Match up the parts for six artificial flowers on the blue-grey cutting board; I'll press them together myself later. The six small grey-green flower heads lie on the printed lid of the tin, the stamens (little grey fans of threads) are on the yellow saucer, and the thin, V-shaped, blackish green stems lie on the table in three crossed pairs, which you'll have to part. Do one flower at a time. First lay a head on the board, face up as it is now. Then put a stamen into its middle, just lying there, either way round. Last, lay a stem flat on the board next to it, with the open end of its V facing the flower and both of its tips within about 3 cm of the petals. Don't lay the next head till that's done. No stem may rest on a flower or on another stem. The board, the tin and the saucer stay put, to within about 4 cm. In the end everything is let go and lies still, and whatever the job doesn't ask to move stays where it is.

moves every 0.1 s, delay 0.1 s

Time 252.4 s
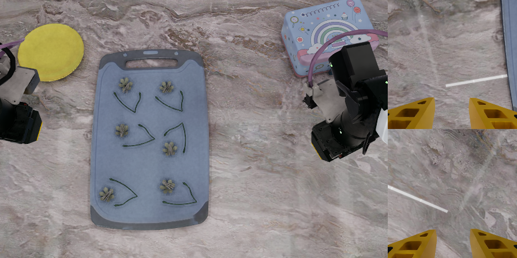C568 R560693323499600508590497543030 L414686329504599512598499479030

R527484506504512505500
R520484506504510504500
R516483507505508504500
R513483508505507504500
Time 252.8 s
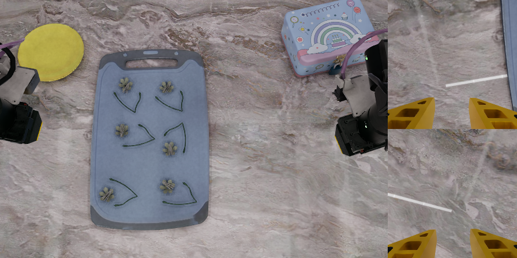C568 R570693324500600508596498529030 L414686329504599512598499479030

R511482509505506504500
R507483508505505504500
R506484507505504504500
R506486507504504504500
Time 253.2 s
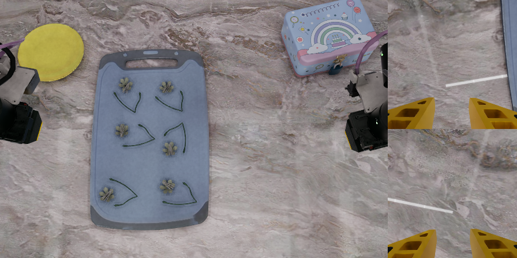C568 R574692325501600509597497523030 L414686329504599512598499479030

R507486508504505504500
R507485508504505504500
R506486508504504504500
R503488507503503504500
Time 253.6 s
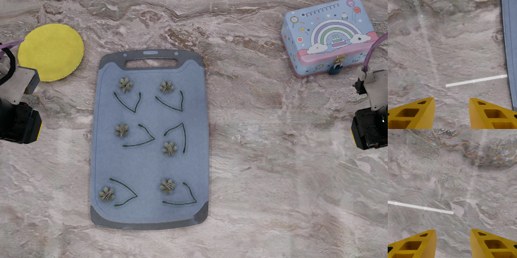C568 R576691326501599511598497520030 L414686329504599512598499479030

R500489505503502504500
R499489505503501504500
R499488505503501504500
R499488505503501504500
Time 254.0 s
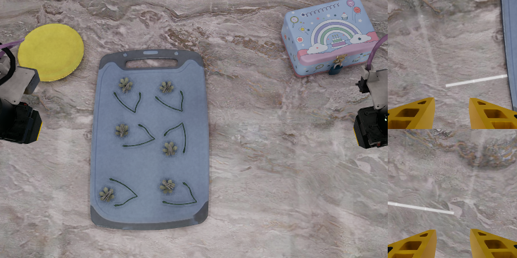C568 R577691326501599511598497518030 L414686329504599512598499479030

R499490503502501503500
R498494500
R498497497
R499498497
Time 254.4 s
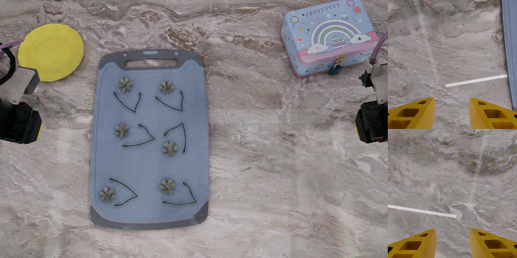C568 R577689328498599513598499517030 L414686329504599512598499479030

R500498499
R501498500
R501498501
R501498501
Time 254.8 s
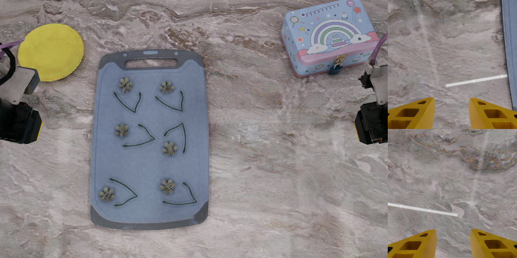C568 R576688327498599512598500517030 L414686329504599512598499479030

hold
hold
hold
hold
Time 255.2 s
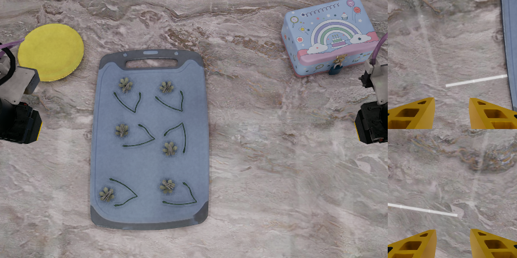C568 R577688327498599512598500517030 L414686329504599512598499479030

hold
hold
hold
hold
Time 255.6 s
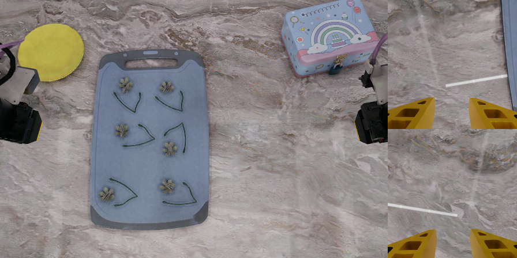C568 R577688327498599512598500517030 L414686329504599512598499479030

hold
hold
hold
hold
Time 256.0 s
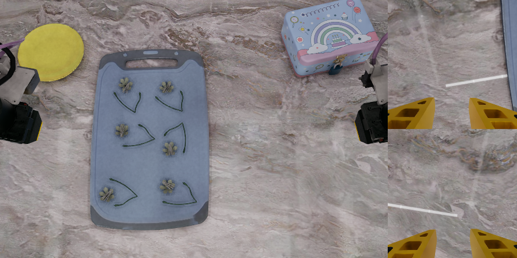C568 R577688327498599512598500517030 L414686329504599512598499479030

done
